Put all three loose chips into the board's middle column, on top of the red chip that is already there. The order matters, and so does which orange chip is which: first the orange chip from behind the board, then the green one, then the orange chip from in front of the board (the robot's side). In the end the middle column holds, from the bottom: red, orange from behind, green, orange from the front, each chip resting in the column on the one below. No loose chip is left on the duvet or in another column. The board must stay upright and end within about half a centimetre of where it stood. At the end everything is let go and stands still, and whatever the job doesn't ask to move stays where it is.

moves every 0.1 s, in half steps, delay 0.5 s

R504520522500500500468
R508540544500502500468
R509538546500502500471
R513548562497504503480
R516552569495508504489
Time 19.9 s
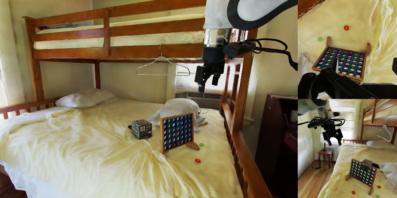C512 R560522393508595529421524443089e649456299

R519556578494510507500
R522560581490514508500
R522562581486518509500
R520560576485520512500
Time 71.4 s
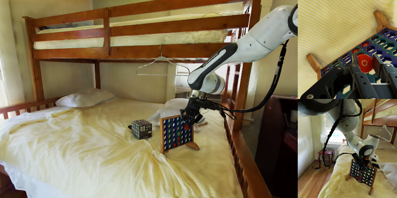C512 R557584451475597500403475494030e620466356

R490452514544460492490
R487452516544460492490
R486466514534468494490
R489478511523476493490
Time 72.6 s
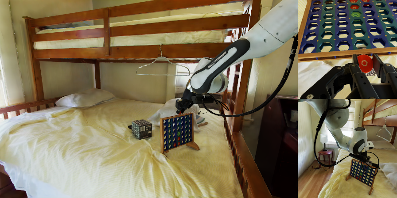C512 R549566462472588538413494451030e621461348

R496508512505492496490
R497506510505492496490
R499506509505492496490
R499506509503492497490
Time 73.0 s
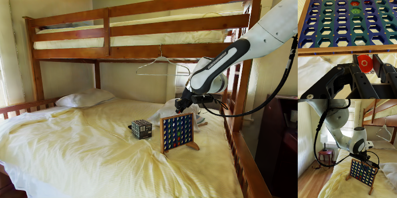C512 R548565462472587540414496449030e621461348

R500506506503494497490
R500504506
R502502506
R501500504
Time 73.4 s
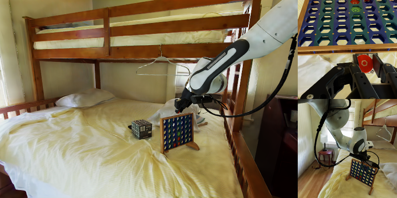C512 R547565463472587541414496448030e621462349

hold
hold
hold
hold
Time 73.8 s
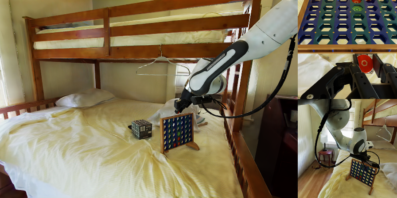C512 R547566464472587541416498446030e620462349

hold
R500506496
R500512496
R502514495
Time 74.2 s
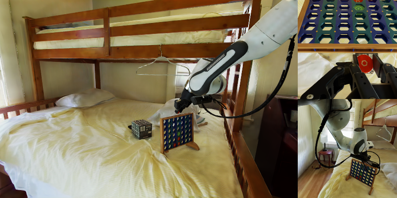C512 R547566464472587541416499446030e620462350

R503512497
R503508497
R503506497
R502502495
R502502495
R502502495
R502502495
R502502495
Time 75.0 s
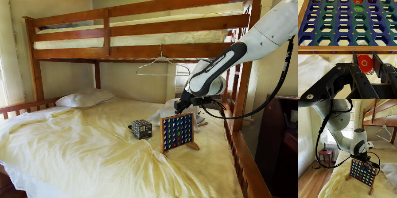C512 R547568464472587541416499446030e620463351

R503500497
R501500497
hold
hold
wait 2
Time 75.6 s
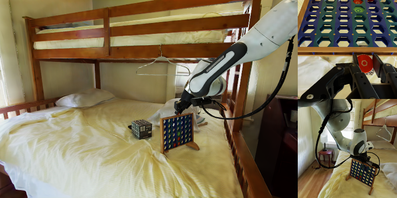C512 R547568464472587541416499446030e620463351

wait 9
R499504498
R500510500
R500512500
R500510500
R499508503
R499506503
R499506503
R499506503
R499506503
R499506503
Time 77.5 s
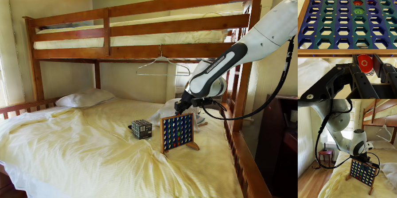C512 R547569464472587541416498446030e620463351

R499506503
R499506503
R499506503
R499504503
hold
R497498503
R497498503
R497498503
R497498503
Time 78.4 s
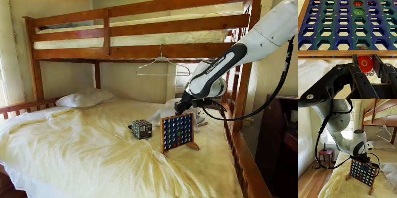C512 R547569464472587541416498446030e620463351

R499498503
R499498503
R499498503
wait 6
R500500500500498500527
R500500500500498500527
R500500500500498500527
R500500500500498500519
R500500500500498500511
hold
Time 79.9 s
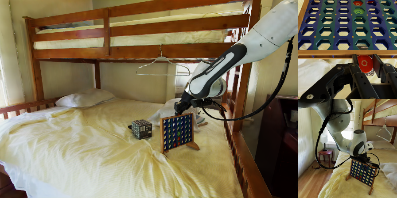C512 R547569464472587541416498446030e620463351

hold
hold
hold
hold
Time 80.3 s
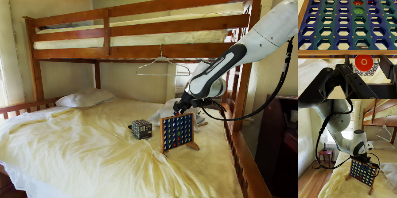C512 R547569464472587541416498446056e620463351

hold
hold
hold
hold
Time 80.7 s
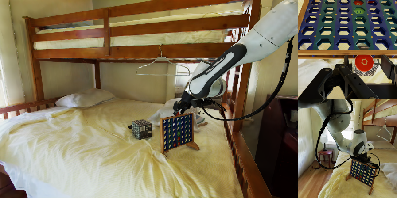C512 R547569464472587541416499445057e620463351

hold
hold
hold
hold
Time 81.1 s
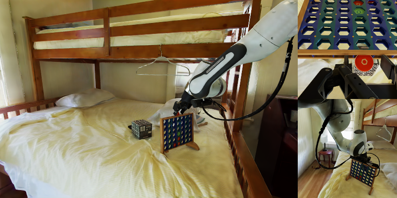C512 R547569464471587541416499445057e620463351

hold
R498500501
hold
R498500501500500500460
R498500501500500500460
R498500501500500500460
R498500501500500500460
R500502500500500500465
R500502500500502500470
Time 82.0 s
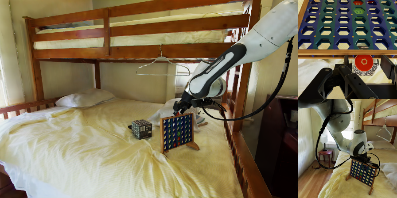C512 R547569464471587541416498445056e620463351

R500502500500500500470
R500502500500500500470
hold
hold
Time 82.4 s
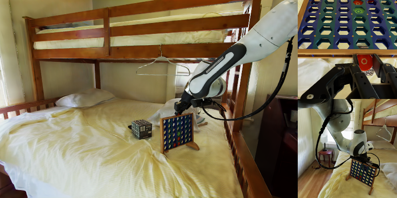C512 R547569464471587541416498445030e620463351

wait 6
R500500500505502502490
R500500500511502506490
R501500497517502511490
R505500492519502512490
R508500488518500513490
R509498484518500513490
R510500486512500508490
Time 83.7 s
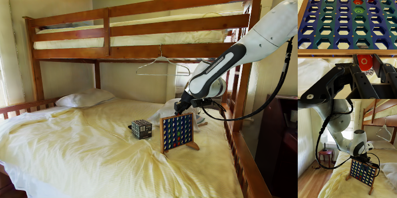C512 R546569465471586542416498445030e620463351

R510500488508500503490
R508500488
R508500488
R508500488
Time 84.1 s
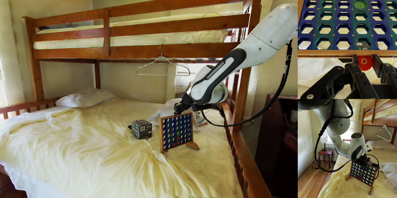C512 R546569466466579550416498446030e619464352

R508500488
R509500490
R507500491
R507500491
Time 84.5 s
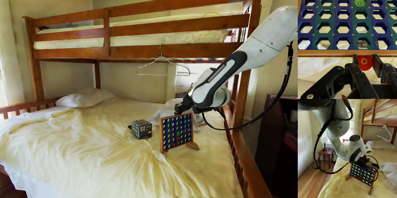C512 R546569465464576553416498446030e620464353

R505498492
R504498494
R503498497
hold
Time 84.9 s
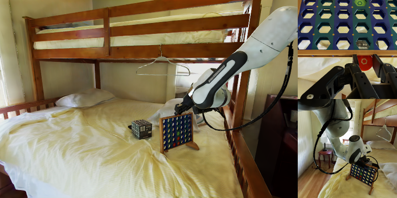C512 R546569465464576554416499445030e620464353

hold
R502498499498500501528
R502500499498500501528
R502500499498500501528
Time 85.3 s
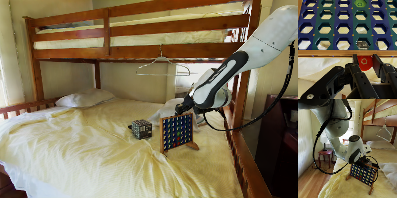C512 R547569464464576554416499445030e620463352

R499496503500500500520
R495492504500500500511
R495492504
R495492504
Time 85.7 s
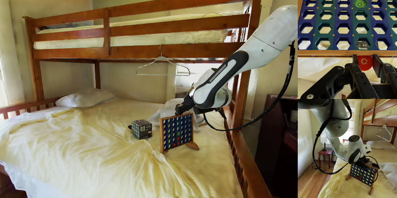C512 R547569464464576554416499446034e620463352

R495494504
R495496504
R495498504
R495500504
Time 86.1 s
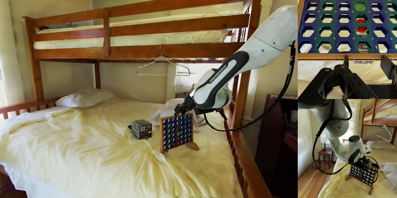C512 R547570463464577553416498446057e620463352

R497502503
R500502504
R501504504
R501504504
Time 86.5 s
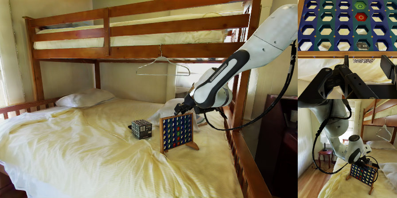C512 R547569463464577553416498446057e620463351

R499504503
R499504503
R498504501
R498504501
